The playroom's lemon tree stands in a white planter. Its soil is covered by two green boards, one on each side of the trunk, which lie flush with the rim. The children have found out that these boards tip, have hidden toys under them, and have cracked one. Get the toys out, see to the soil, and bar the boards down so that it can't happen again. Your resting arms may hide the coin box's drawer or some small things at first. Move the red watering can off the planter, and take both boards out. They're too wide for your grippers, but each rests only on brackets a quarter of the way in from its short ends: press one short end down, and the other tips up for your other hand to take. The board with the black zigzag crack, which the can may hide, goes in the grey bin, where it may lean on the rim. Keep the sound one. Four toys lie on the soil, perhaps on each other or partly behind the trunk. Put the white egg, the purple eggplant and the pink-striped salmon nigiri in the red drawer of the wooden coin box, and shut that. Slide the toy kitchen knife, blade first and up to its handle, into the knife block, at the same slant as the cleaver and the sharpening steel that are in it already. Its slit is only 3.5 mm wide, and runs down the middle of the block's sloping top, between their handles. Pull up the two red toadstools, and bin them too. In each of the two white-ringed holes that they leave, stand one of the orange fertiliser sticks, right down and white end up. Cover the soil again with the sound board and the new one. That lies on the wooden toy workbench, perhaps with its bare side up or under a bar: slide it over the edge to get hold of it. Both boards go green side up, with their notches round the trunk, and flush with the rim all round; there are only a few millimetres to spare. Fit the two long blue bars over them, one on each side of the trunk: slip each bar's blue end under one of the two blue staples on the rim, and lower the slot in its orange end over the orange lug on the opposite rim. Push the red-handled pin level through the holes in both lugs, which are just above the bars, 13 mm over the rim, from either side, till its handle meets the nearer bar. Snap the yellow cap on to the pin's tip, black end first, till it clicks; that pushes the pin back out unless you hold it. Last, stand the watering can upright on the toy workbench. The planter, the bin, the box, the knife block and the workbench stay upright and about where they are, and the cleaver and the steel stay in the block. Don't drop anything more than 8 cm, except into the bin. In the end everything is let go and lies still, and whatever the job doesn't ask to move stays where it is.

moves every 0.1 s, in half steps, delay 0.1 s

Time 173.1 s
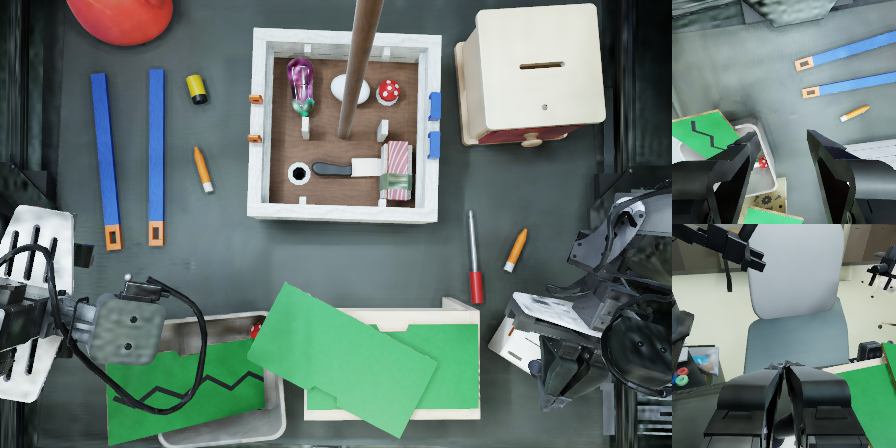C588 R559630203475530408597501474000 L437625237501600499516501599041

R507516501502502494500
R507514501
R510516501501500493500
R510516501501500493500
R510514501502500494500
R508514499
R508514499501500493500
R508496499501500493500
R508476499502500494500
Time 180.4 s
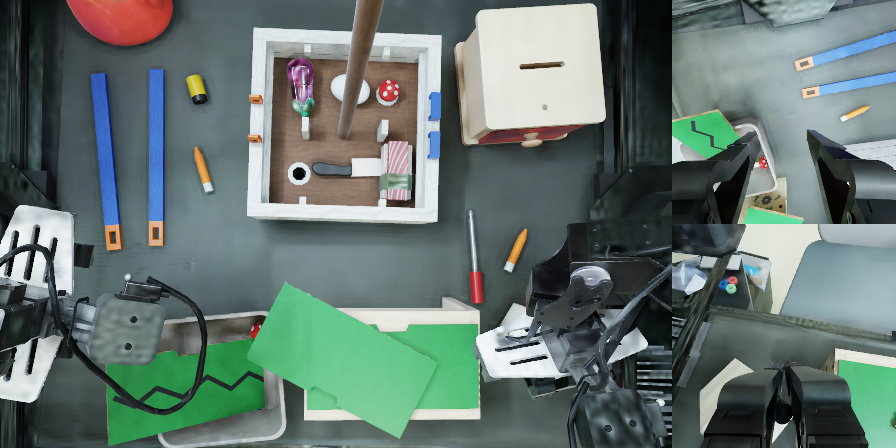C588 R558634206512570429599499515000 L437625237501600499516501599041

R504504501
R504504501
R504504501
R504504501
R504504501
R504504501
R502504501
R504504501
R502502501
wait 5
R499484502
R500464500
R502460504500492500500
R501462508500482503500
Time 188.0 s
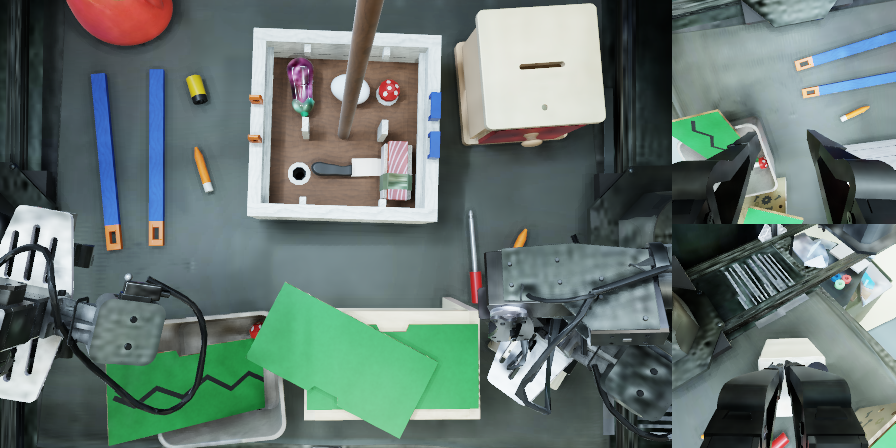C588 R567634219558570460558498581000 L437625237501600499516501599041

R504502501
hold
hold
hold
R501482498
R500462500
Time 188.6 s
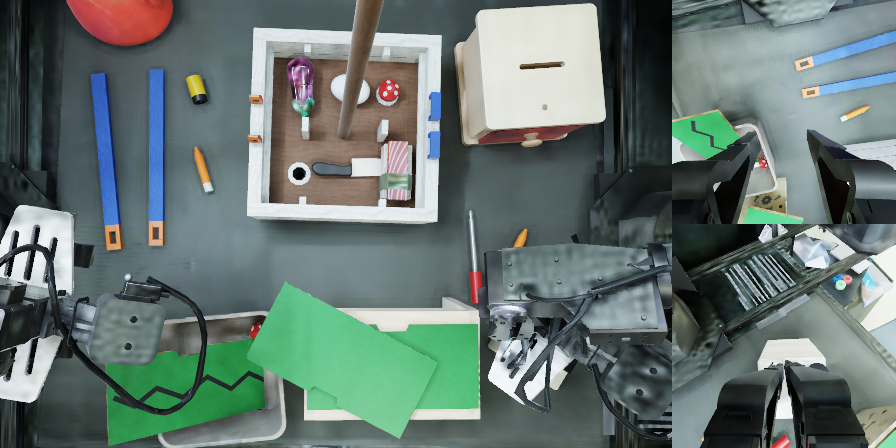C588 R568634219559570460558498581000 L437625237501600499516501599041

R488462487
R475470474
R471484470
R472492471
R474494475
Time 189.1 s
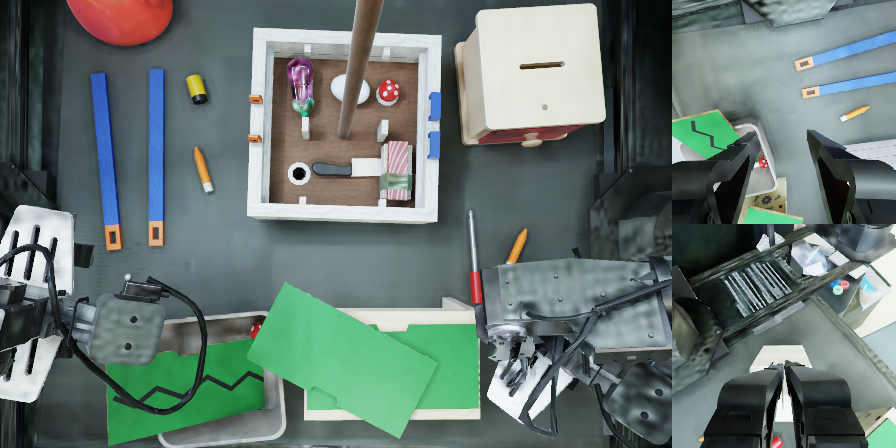C588 R565630215560569460558497582000 L437625237501600499516501599042

R475494476
R479494479
R480494483
R482492484
R483494486
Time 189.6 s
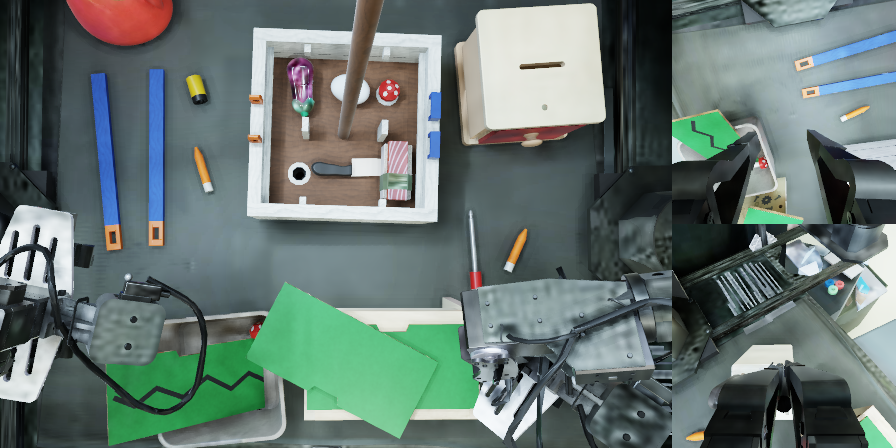C588 R562630212560569460558497582000 L437625237501600499516501599042

R485494487
R485494487
R484494489
R485494487
R488494490
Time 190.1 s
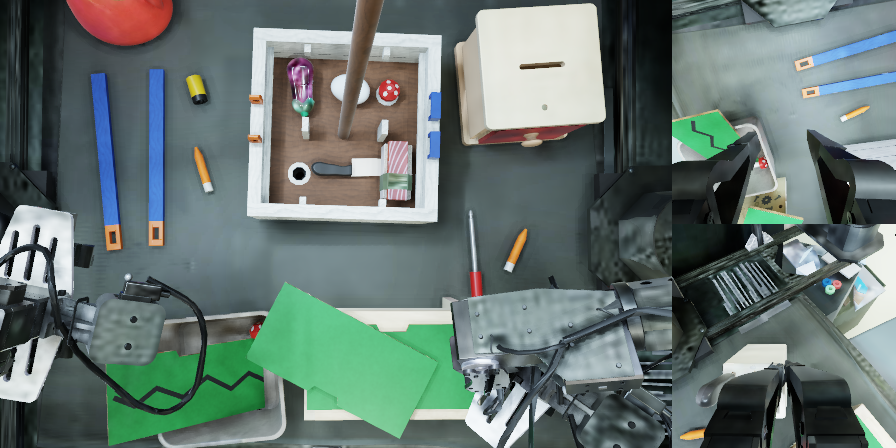C588 R561630210560569460558497582000 L437625237501600499516501599042

R491492492
R491492495
R491494495
R491492495
R493492496
R493492496
R491494495
R493494496
R493494496
R493492496
R493494496
R491492495
R493492496
R488490492
R484486491
R485486493
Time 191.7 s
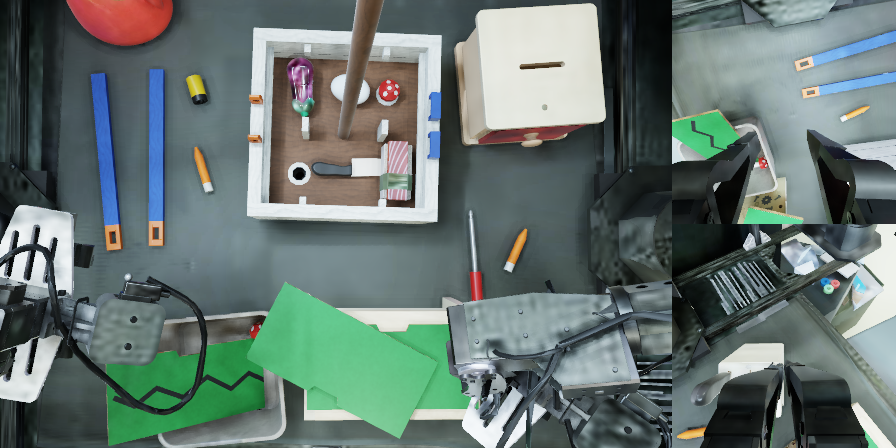C588 R560630209560569460558497582000 L437625237501600499516501599042

R490490494
R497496497
R502500501
hold
hold
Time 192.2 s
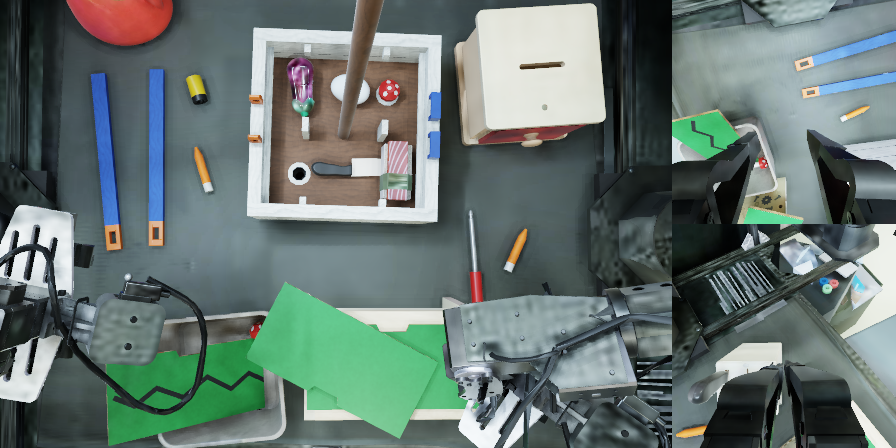C588 R559630209560569460558497581000 L437625237501600499516501599042

R500496500
R500494500
R500496500
R498494499
R498494499
R498494499
R498496499
R498494499
R498496499
hold
R499496502
R500496500
R500500500
R500504500
R500506500
R500508500
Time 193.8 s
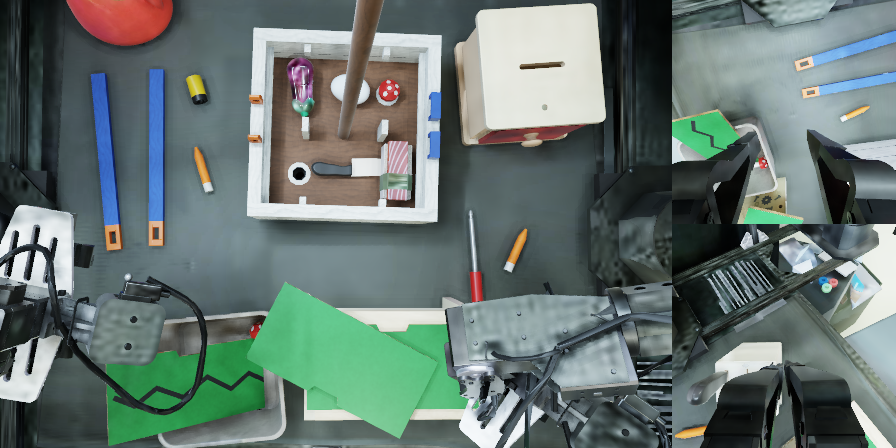C588 R559630209559570460558497581000 L437625237501600499516501599042

R500510500
R500512500
R499512502
R500512500
R499514502
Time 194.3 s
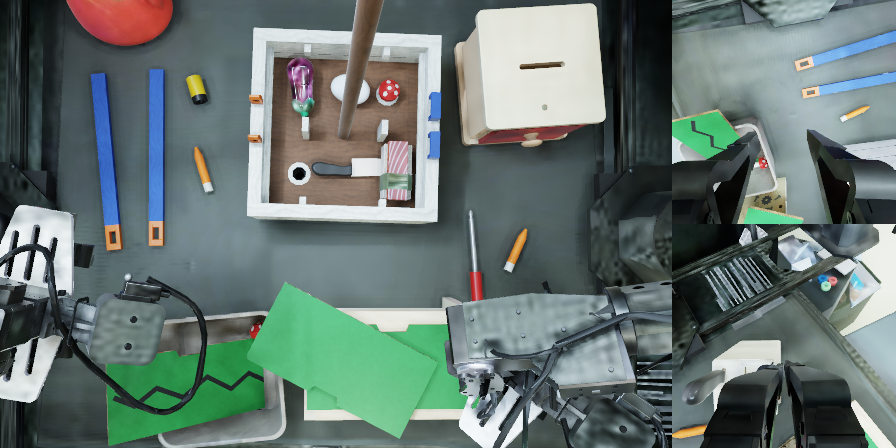C588 R559632209558570459558498581000 L437625237501600499516501599042

R500516500
R500514500
R499514502
R499516502
R502516501
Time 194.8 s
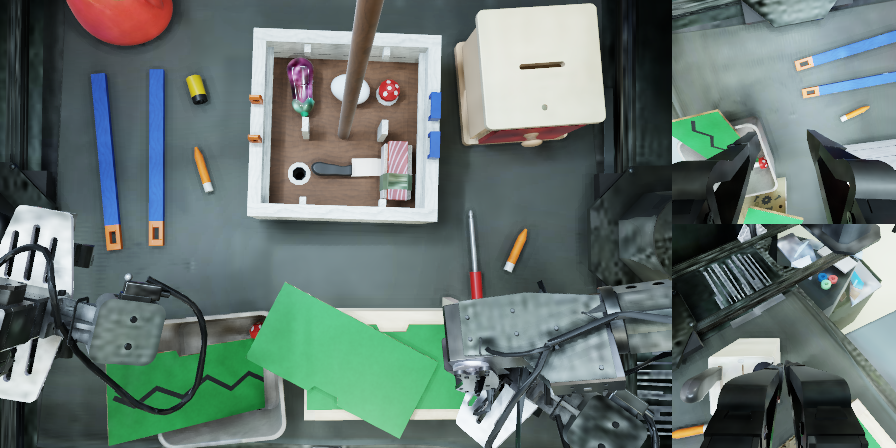C588 R559634208558570459558498581000 L437625237501600499516501599042

R502516501
R502514501
R502510501
R500506503
R502506501
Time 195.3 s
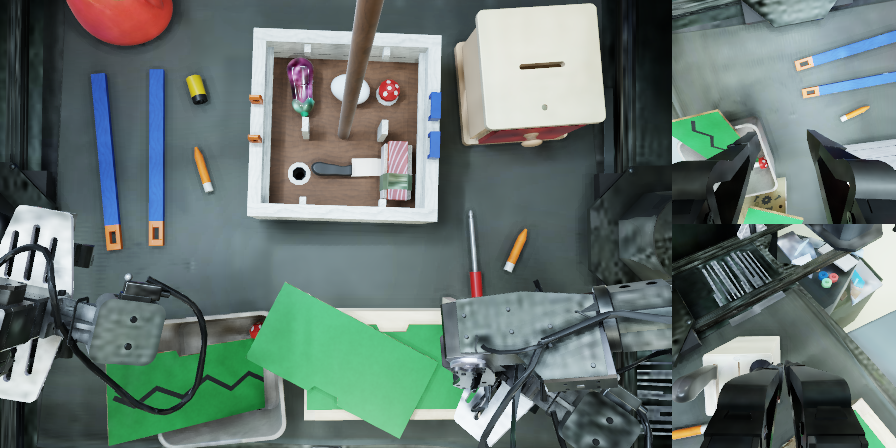C588 R559636208559570459558498581000 L437625237501600499516501599042

R499504502
R499506502
R499504502
hold
R499504502
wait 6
R499482502
R499462502
R498448499
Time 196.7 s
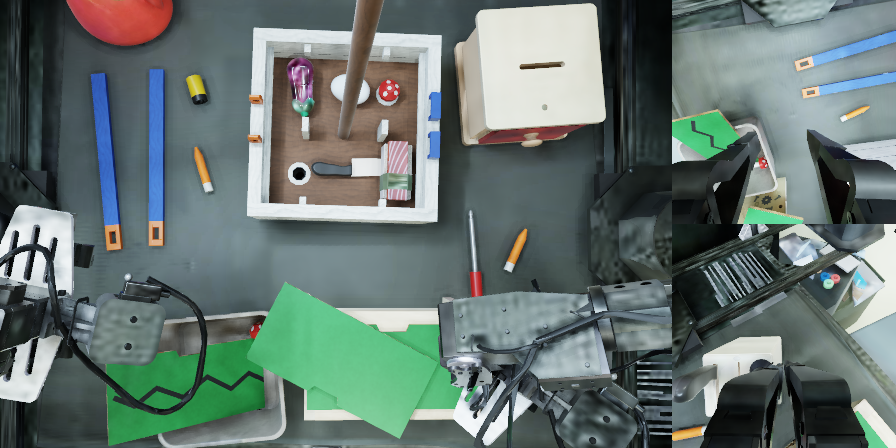C588 R560636209560569460558497581000 L437625237501600499516501599042

R498440496499502502500
R505456488494502498500
R508470481491502495500
R510482479492502493500
R513488479492502493500
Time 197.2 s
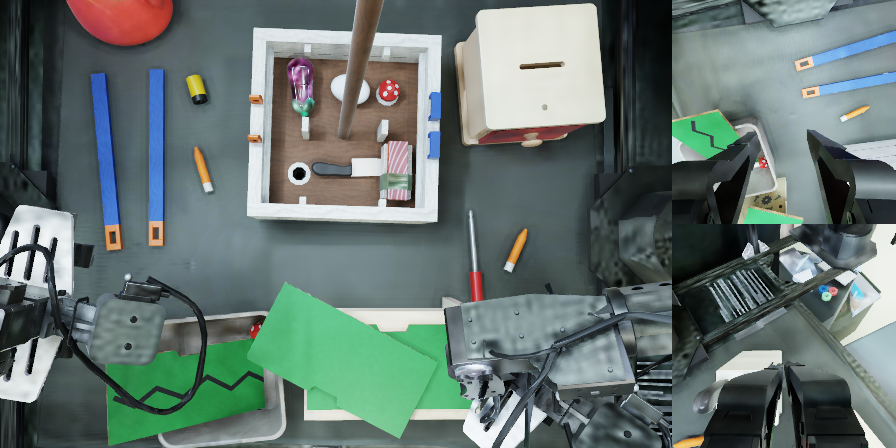C588 R561629207562566458558497581000 L437625237501600499516501599042

R511492481495500493500
R511496484495500493500
R512498486497500492500
R513498488497500492500
R512498489497502495500
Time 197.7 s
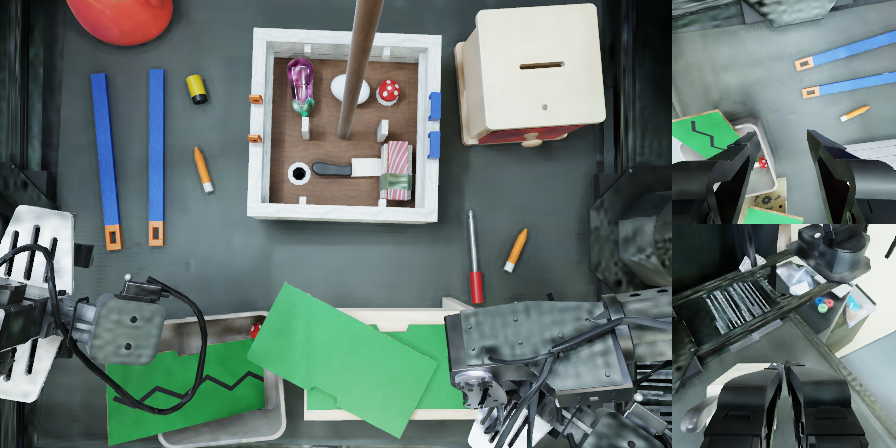C588 R562627204564562455558498581000 L437625237501600499516501599042

R509498489497502495500
R508498491
R508498491498500496500
R508498491
R509500489500500494500
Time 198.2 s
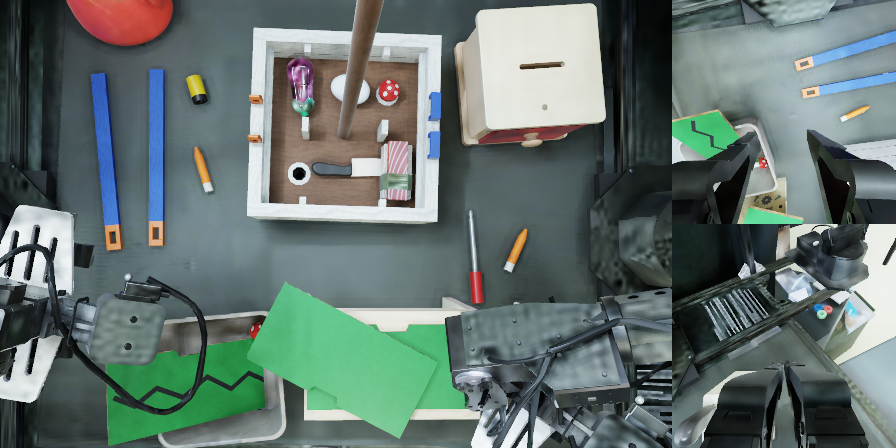C588 R564627203566560454558499581000 L437625237501600499516501599042

R507500492
R504498495
R503498497
R505498497
R505498497
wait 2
R503498497
hold
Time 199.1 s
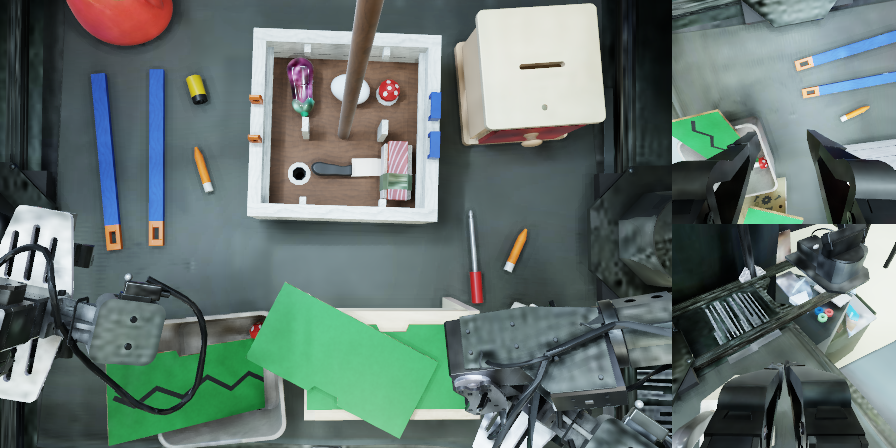C588 R565628202567558454558498581000 L437625237501600499516501599042

hold
R501502498
R501504498
R501508498
R500510500
R498512499
R500514500
R499512502
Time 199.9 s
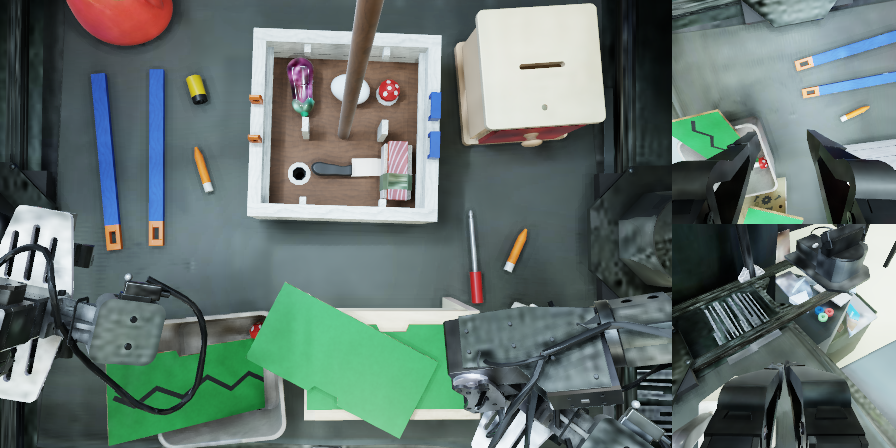C588 R565629202567558454559497581000 L437625237501600499516501599042

R499512502
R500512500
R500514500
R499514502
R500512500
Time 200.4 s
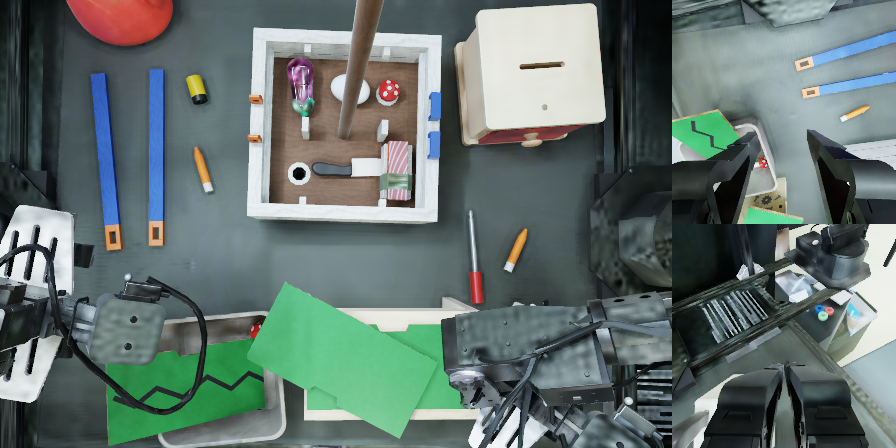C588 R565631202567558453559497581000 L437625237501600499516501599042

R499510502
R499506502
hold
hold
hold
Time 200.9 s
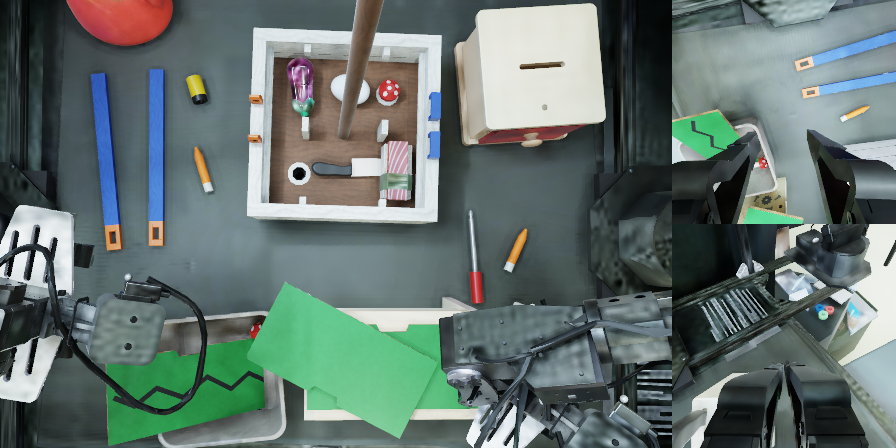C588 R565632202567558453559497581000 L437625237501600499516501599042

hold
hold
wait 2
R500482500
R500464500
R494464510
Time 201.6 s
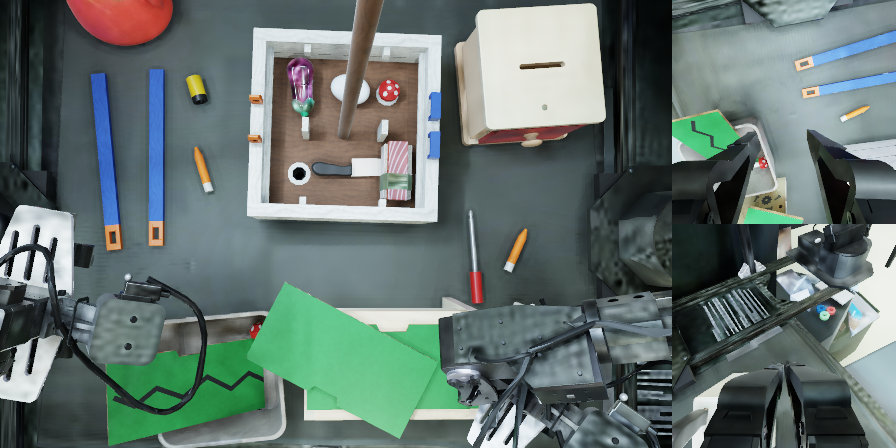C588 R565632202568557454558496581000 L437625237501600499516501599042

R487468521
R482480527
R481484528498504506500
R484488525498502506500
R483490523
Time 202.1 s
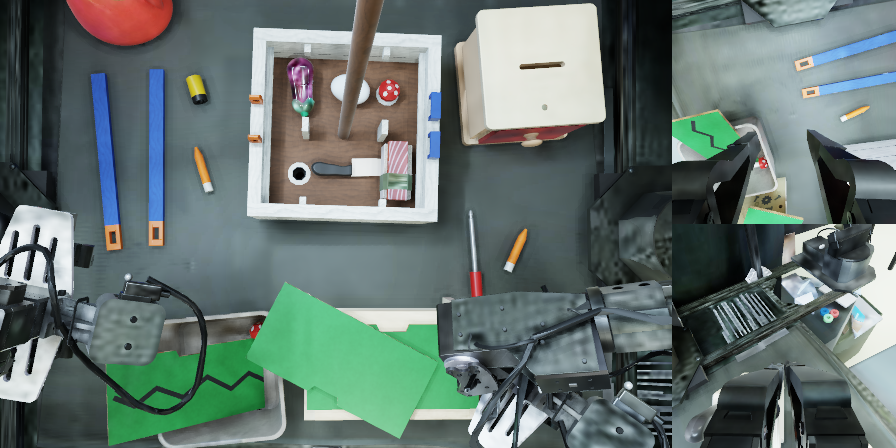C588 R564629206569556454558496582000 L437625237501600499516501599042

R483490520
R484490518
R486492517
R487492515
R485494514
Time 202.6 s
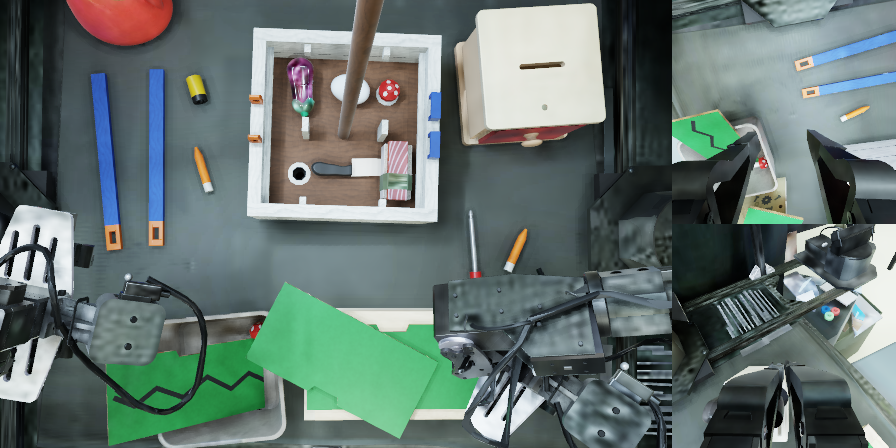C588 R563628209569557454557497582000 L437625237501600499516501599042

R487494512
R487494512
R485494514
R488494511
R491496508
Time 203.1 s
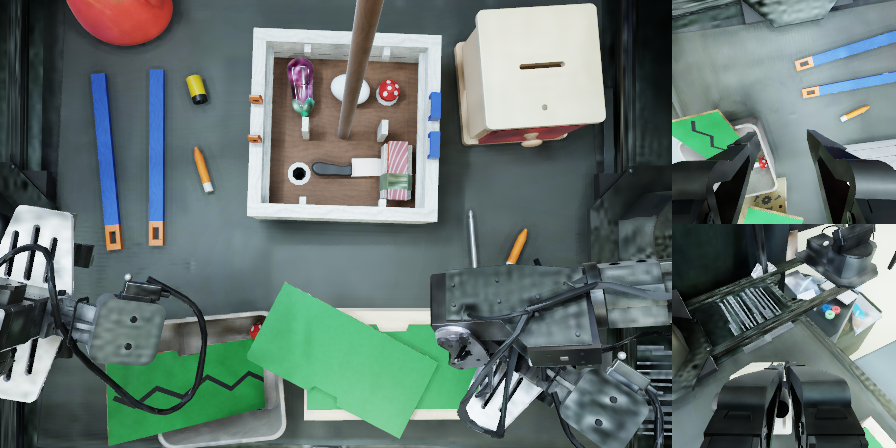C588 R562628211568557454557497582000 L437625237501600499516501599042

R492496503
R490496505
R490496505
R490496505
R490494502
R490494502
R492496503
R493496502
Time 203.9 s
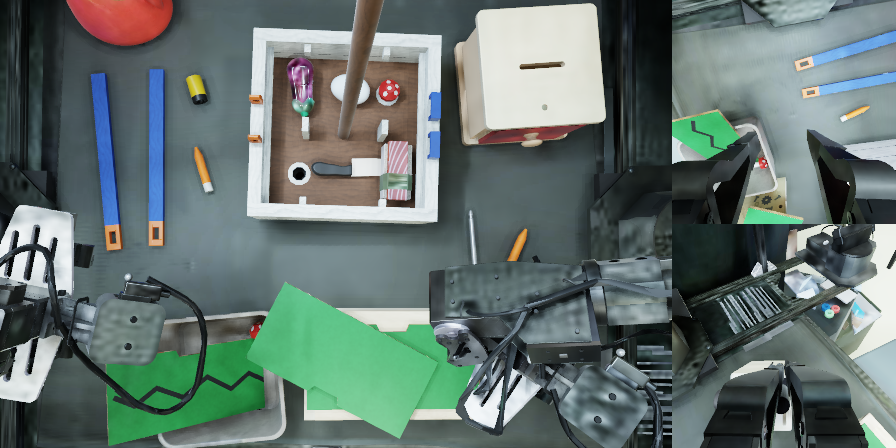C588 R562628212568557454557497582000 L437625237501600499516501599042

R493496502
R493496502
R493496502
R495496503
R496498502
hold
R497502500
R499506502
R497508500
R499510502
R500512500
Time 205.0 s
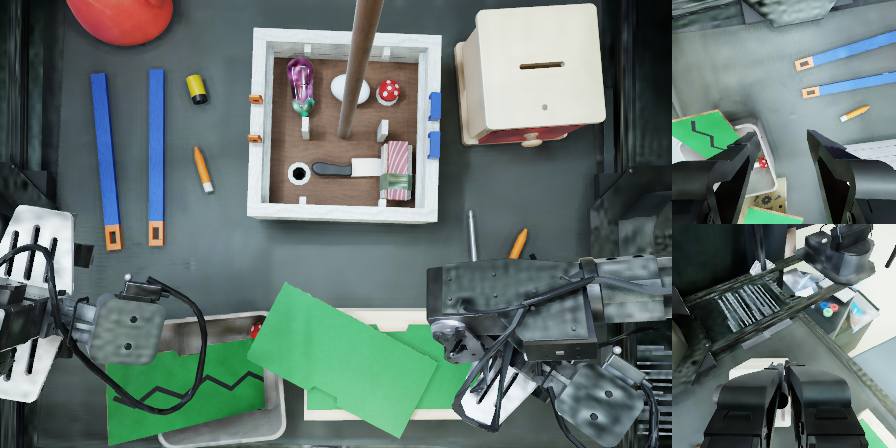C588 R561628212567558454558498582000 L437625237501600499516501599042

R502512501
R504514501
R504514501
R504514501
R504514501
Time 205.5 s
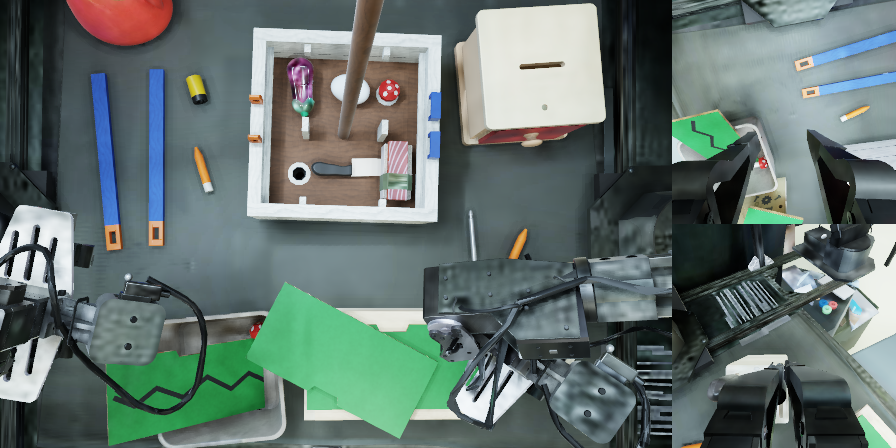C588 R560630212567558454558499582000 L437625237501600499516501599042

R506516502
R506514502
R506512502
R506510502
R506508502
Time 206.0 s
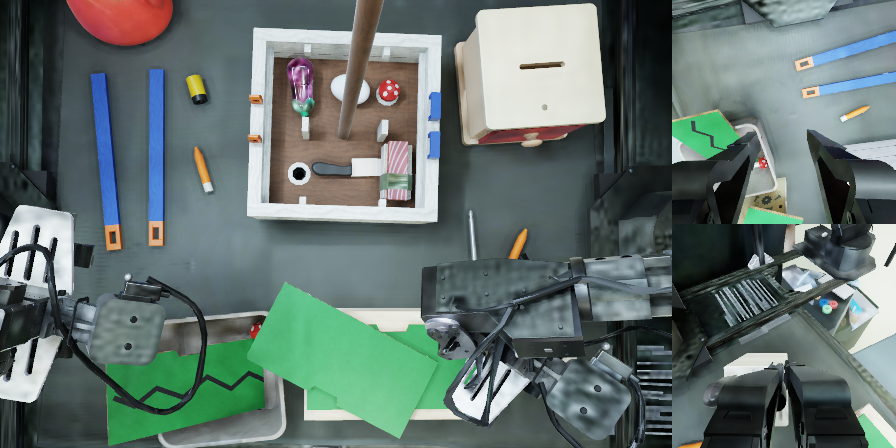C588 R560631212567558453558499582000 L437625237501600499516501599042

R506508502
R506508502
R506508502
R506508502
R506508502
R506508502
R506508502
R503508503
R503508503
R503508503
R503490503
R505470504503502497500
R509470502501514498500
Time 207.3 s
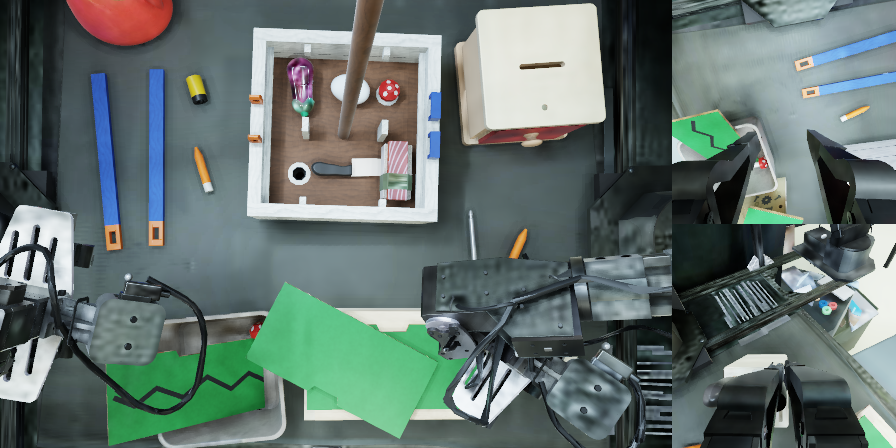C588 R561631212567557453558498582000 L437625237501600499516501599042

R507476501502528501500
R511486499500538503500
R514492499502544501500
R517494499500546500500
R517496499500546500500
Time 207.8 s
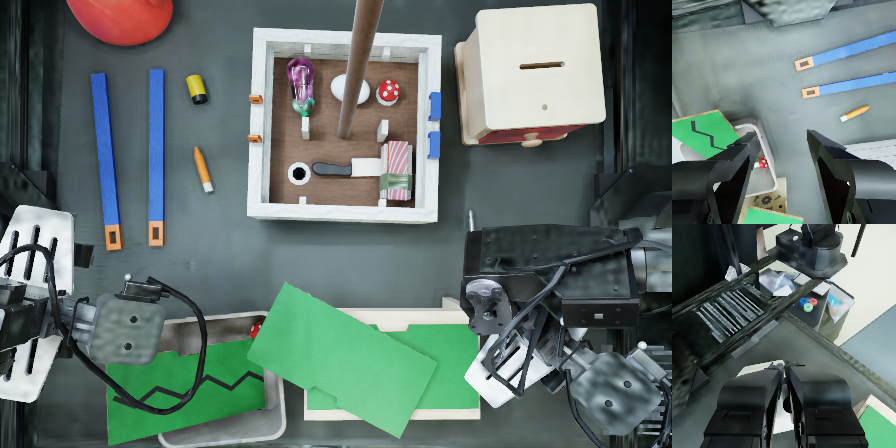C588 R563628212555558440575497566000 L437625237501600499516501599042

R515498497500546500500
R515498497498546499500
R514498499499542502500
R511498499499538502500
R510498498498532499500
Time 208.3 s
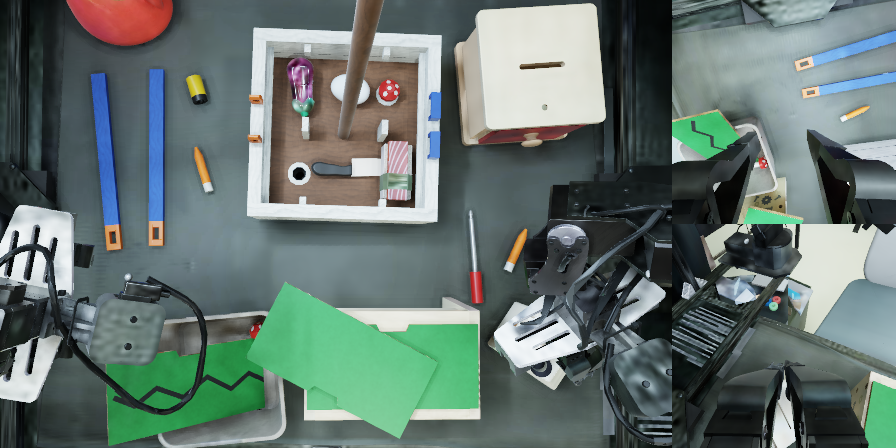C588 R566628212532559426592498538000 L437625237501600499516501599042

R510498498498528499500
R507500498498524499500
R505500497498520499500
R504500498498518496500
R504500498498514496500
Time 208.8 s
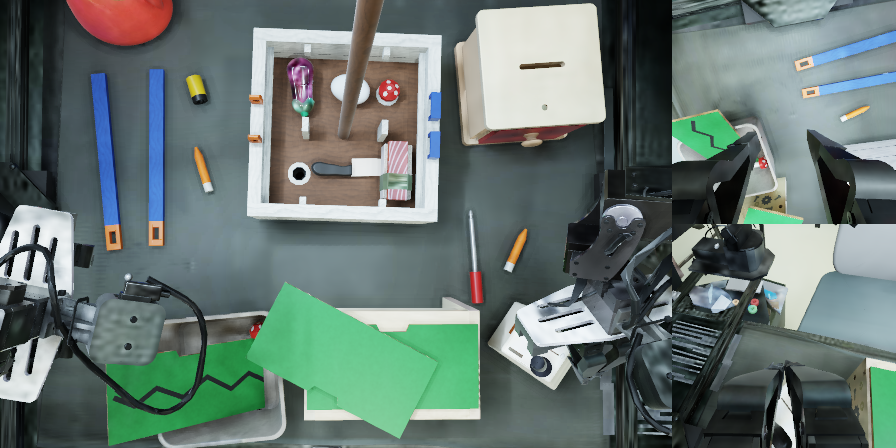C588 R568627212517559421598499521000 L437625237501600499516501599042

R504500498500512497500
R504500498498512499500
R501500498498510499500
R501500498498510499500
R501500498498508496500
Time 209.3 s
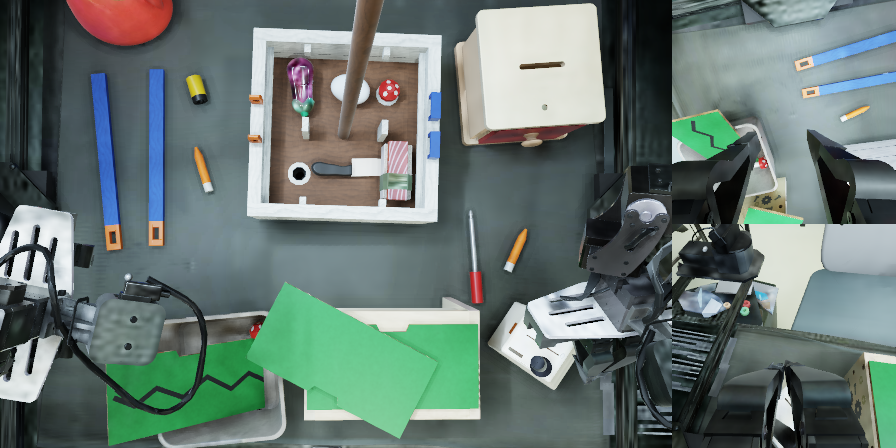C588 R569627212511559420599500514000 L437625237501600499516501599042

R501500498498508496500
R501500498498506496500
R501500498500506497500
R501500498500506497500
R501500498498506499500
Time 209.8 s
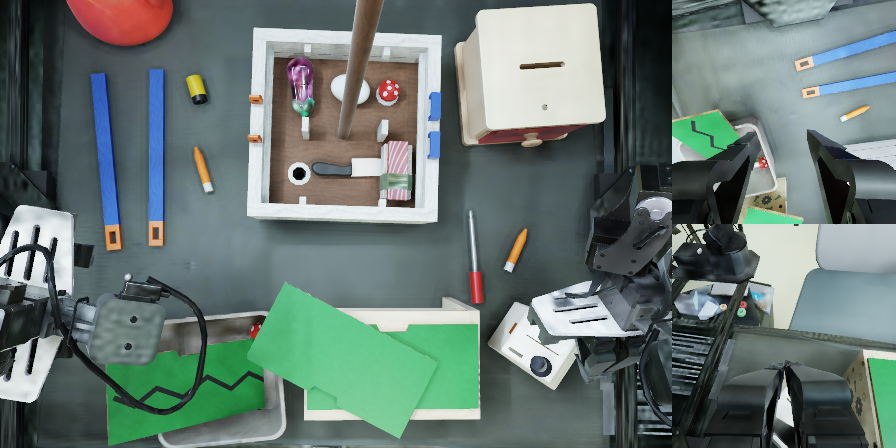C588 R569627212509559420599499510000 L437625237501600499516501599042

R501500498497506497500
R501502498498504496500
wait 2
R500504497
R500508497
R500510497
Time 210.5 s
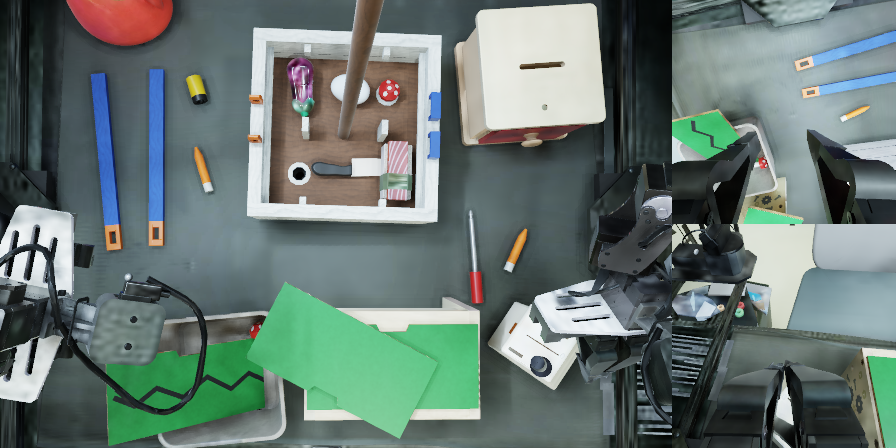C588 R569627212507559420600499508000 L437625237501600499516501599042

R501512498
R500512497
R500512497
R501510496
R503512497
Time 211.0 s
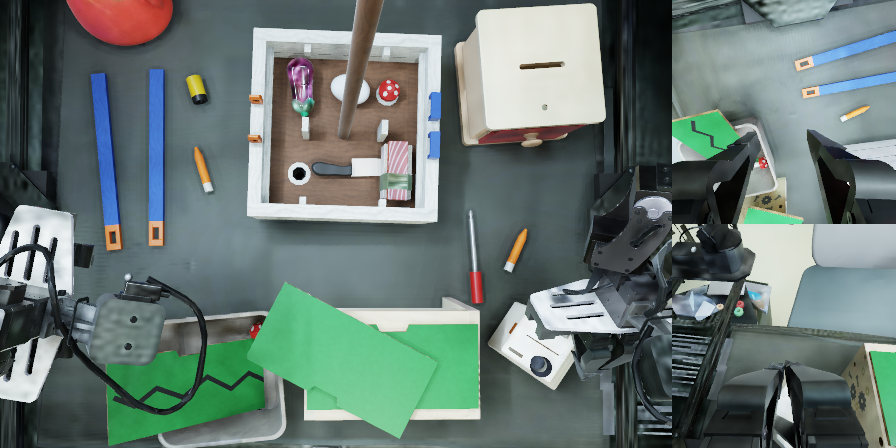C588 R569630212507559420600498507000 L437625237501600499516501599042

R501512498
R501512498
R500512497
R500510497
R500508497
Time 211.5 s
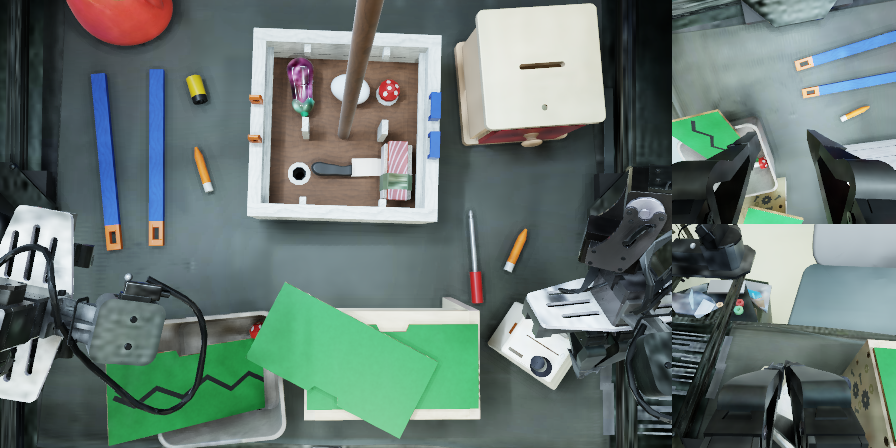C588 R569632212507559420600498508000 L437625237501600499516501599042

R500504497
R503502497
R503502497
R503502497
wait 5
R500482500
